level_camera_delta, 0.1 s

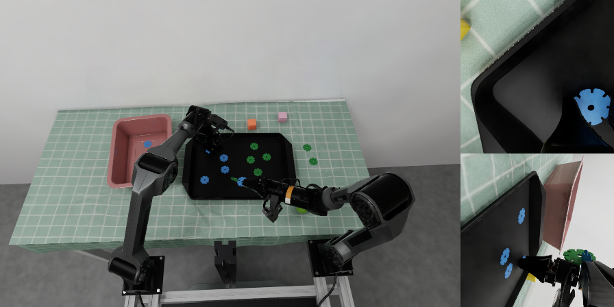R 47 792 337, -87 30 38, -34 -94 -3, 1. L -95 911 541, 6 100 4, 78 -2 -62, 31. Camera 932, -1 87 49, 100 1 0

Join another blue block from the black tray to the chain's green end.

R500500500500500500499 L511462469511535494494
